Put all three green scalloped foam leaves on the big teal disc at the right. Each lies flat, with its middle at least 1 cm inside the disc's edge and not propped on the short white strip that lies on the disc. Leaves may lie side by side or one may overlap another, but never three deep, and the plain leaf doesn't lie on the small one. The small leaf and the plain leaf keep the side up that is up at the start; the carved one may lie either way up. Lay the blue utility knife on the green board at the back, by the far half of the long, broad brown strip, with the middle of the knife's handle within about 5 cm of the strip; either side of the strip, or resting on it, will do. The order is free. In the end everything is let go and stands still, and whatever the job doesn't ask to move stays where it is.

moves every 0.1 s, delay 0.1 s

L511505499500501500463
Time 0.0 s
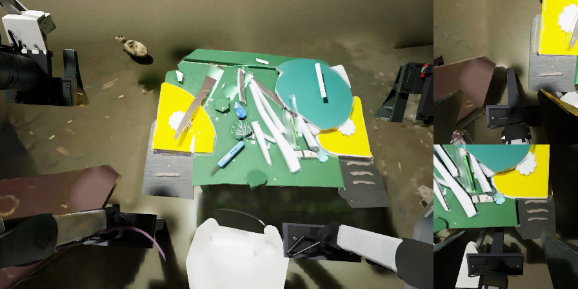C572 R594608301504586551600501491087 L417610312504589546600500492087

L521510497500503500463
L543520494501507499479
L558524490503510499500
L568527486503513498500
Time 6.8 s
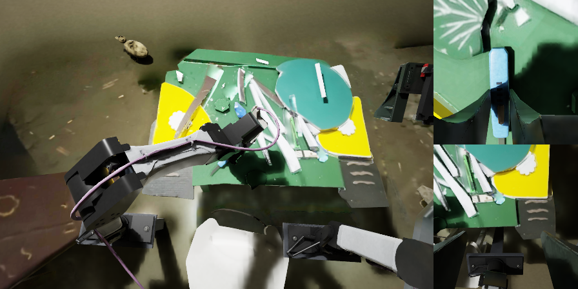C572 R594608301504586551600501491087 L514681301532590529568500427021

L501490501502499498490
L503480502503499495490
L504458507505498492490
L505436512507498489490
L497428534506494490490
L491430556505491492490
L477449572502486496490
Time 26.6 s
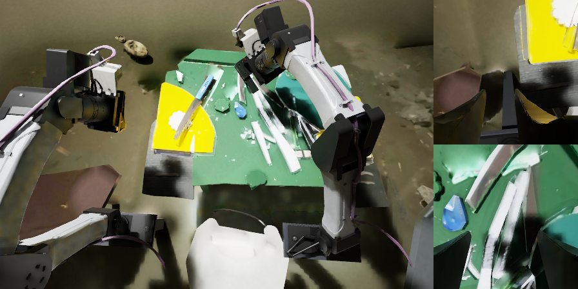C572 R531661353479592532575494566079 L432644311509590542598500480033

R425499472501451502500
R427516472500462502500
R449524480498477502500
R471522490498488502500
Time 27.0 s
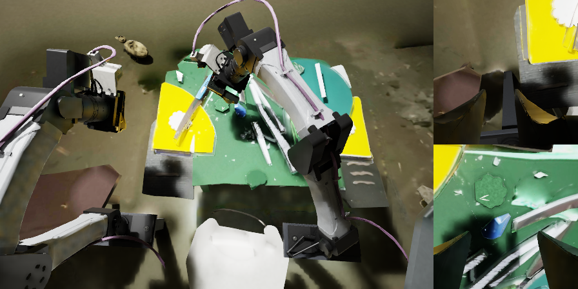C572 R508662344467593519535493593079 L432644311509590542598500480033

R487511498499495503500
R496503501499498503500
R498503498498499502500
R498503497497499502500
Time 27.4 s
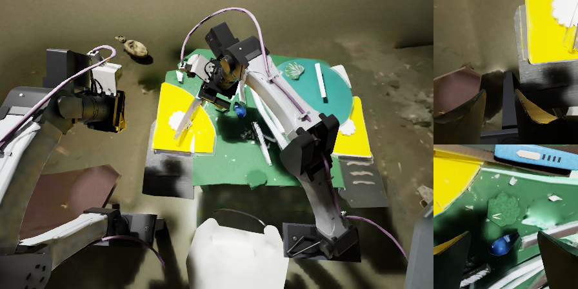C572 R503665343466592517529493595079 L432644311509590542598500480033

R498503497497499502500
R498502497497499502500
R498501498498499503500
R498499498498499503500
R498499498498499503500
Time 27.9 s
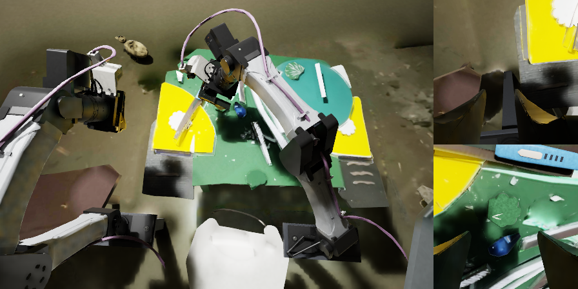C572 R503666343466593517529493595079 L432644311509590542598500480033

R498499497498499503500
R498499497498499503500
R498499497498499503500
R499499497498499503500
R499508498497499502500
R500515500496499501500
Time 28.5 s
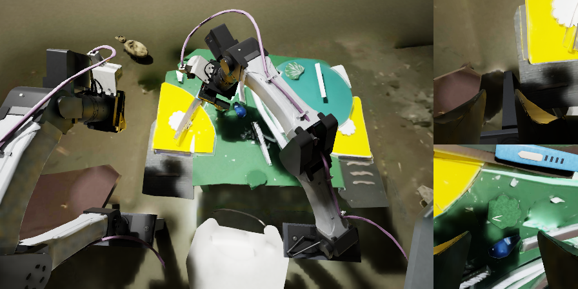C572 R502667343466593516529494596079 L432644311509590542598500480033

R500526502496499500500
R500538503495500499500
R501538501494500498500
R503534499494500498500
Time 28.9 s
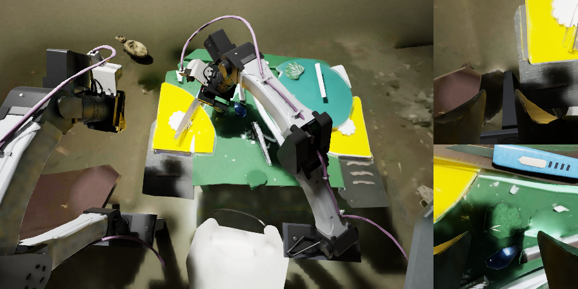C572 R502673344466593515528495596079 L432644311509590542598500480033

R502524500495500499500
R501516501
R501509502
R500503502
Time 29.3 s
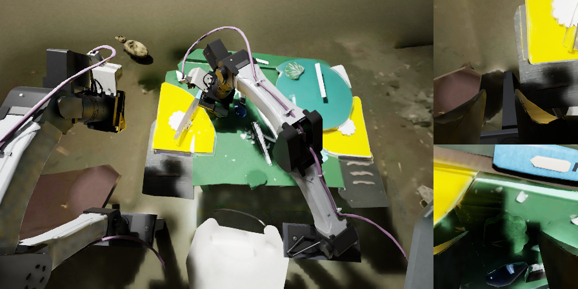C572 R502681343469595510528499596079 L432644311509590542598500480033

R501503502
R501503502
R501503502
R501503502
R501503502
R501503500
R500503500
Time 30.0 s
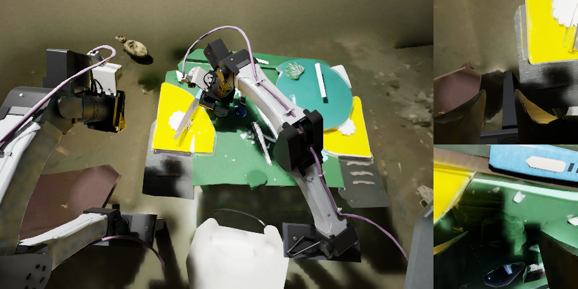C572 R502681344468594511528498596079 L432644311509590542598500480033

R500503500
R500503500
R500503500
R500503500
R500502499499500500460
R500500499500500500460
R500500499500500500460
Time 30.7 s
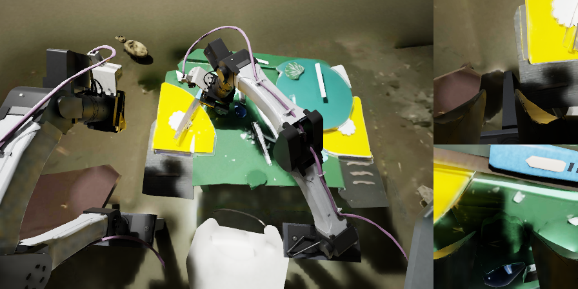C572 R502681344468594511528498596044 L432644311509590542598500480033

R501500499500500500460
R501500498499500500460
R501500498499500500460
R500489500501500501490
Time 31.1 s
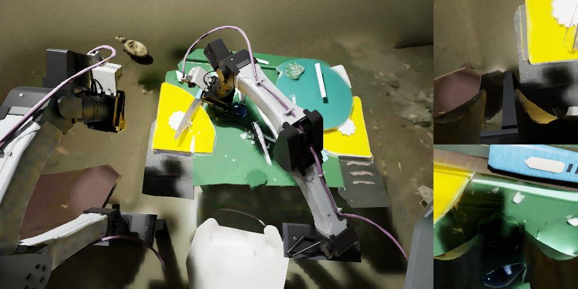C572 R502681344468594511528498596044 L432644311509590542598500480033

R499478502503500502490
R504455504506500504490
R508432506508501505490
R532424510509502505490
R552422516510503506490
R573435514508504504490
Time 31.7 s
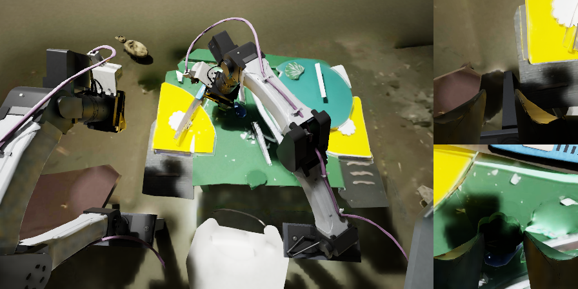C572 R510669345468594514530496595044 L432644311509590542598500480033

R581455509504503502490
R580473504502502501490
R576481501501501501490
R574484501502500501490
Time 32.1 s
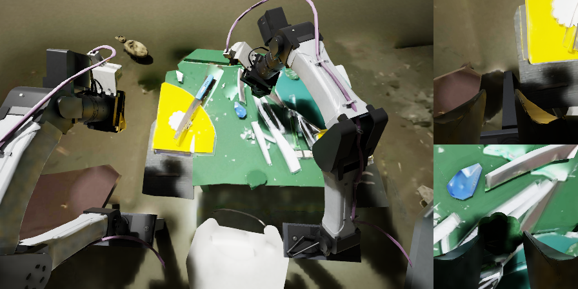C572 R540662348470594517538495592044 L432644311509590542598500480033

R574482503503499501490
R570488504504498502490
R566496503504497502490
R540503502502496502490
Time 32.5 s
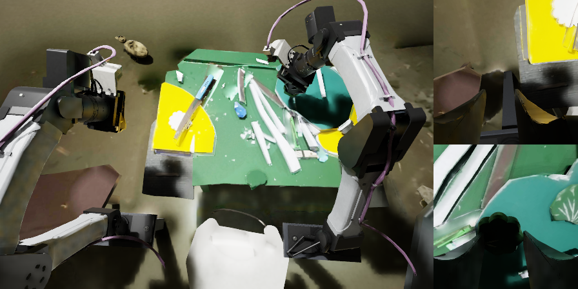C572 R566663350471594517542496591044 L432644311509590542598500480033

R516507503502495502490
R498502502502495502490
R492502498500496503490
R492500497500497503490
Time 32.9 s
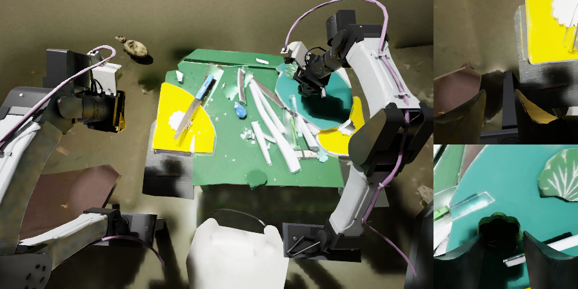C572 R573665351472594519540494591044 L432644311509590542598500480033

R493500497499498503490
R493499497
R493498497
R494498497
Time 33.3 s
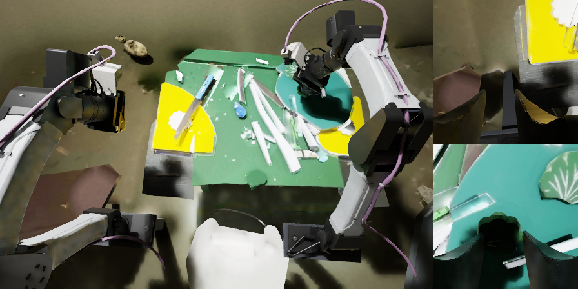C572 R573665351471594519539494592044 L432644311509590542598500480033

R494499497
R494499497
R494499497
R494498497
R494498497
R495499497
R495499497
R495499497
